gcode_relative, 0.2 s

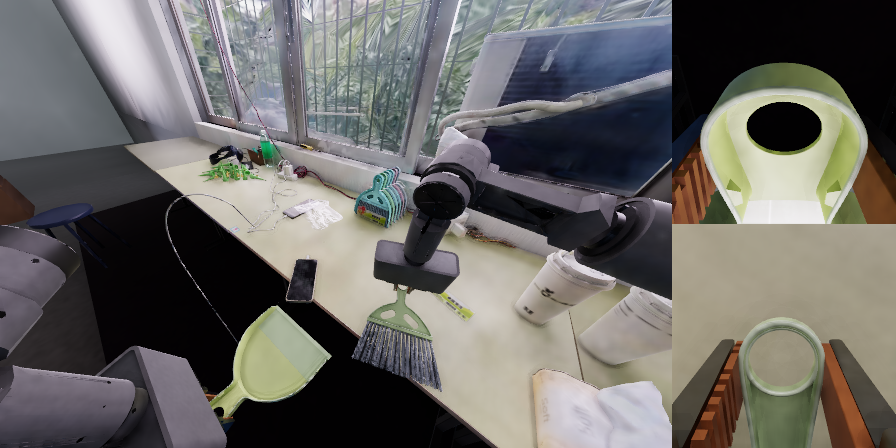R 629 -160 74, 25 -13 -96, -33 -94 4, 23. L 422 178 60, 16 -14 -98, 63 78 -1, 37. Base. Camera 358 2 458, 81 -1 -59, -1 -100 1

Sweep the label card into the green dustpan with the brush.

T1 G91 G1 X24.5 Y-55.6 Z7.8 A-1.6 B-3.1 C-7.1 S0.0
T2 G91 G1 X-7.8 Y-33.3 Z-2.5 A0.0 B0.0 C0.0 S0.0
